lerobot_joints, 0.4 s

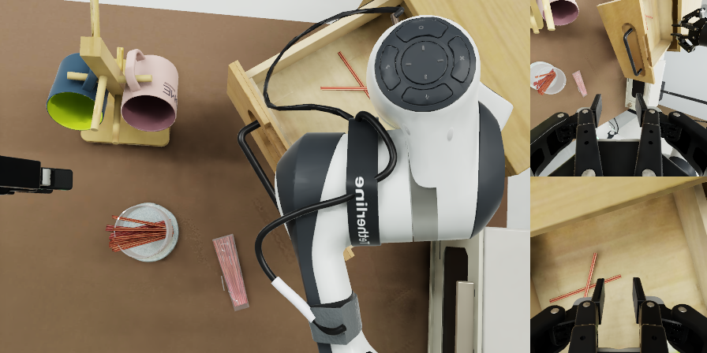R joints 7 29 -2 -60 -18 94 80, 728 -387 333, 17 -33 -93, -95 -30 -6, 29. L joints -5 8 -15 -87 -46 107 -10, 594 40 420, 4 -76 -65, 5 -65 76, 45. Camera 553 -140 1010, 10 -8 -99, 5 -99 9
{"right_j1.pos": 6.9, "right_j2.pos": 29.0, "right_j3.pos": -2.1, "right_j4.pos": -60.0, "right_j5.pos": -18.1, "right_j6.pos": 94.4, "right_j7.pos": 80.2, "right_grip.pos": 33, "left_j1.pos": -5.4, "left_j2.pos": 8.3, "left_j3.pos": -14.8, "left_j4.pos": -87.1, "left_j5.pos": -46.5, "left_j6.pos": 106.9, "left_j7.pos": -9.5, "left_grip.pos": 51}

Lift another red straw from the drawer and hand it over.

{"right_j1.pos": 8.5, "right_j2.pos": 35.7, "right_j3.pos": -3.8, "right_j4.pos": -56.7, "right_j5.pos": -24.0, "right_j6.pos": 98.3, "right_j7.pos": 81.4, "right_grip.pos": 34, "left_j1.pos": -5.4, "left_j2.pos": 8.3, "left_j3.pos": -14.8, "left_j4.pos": -87.1, "left_j5.pos": -46.5, "left_j6.pos": 106.9, "left_j7.pos": -9.5, "left_grip.pos": 51}
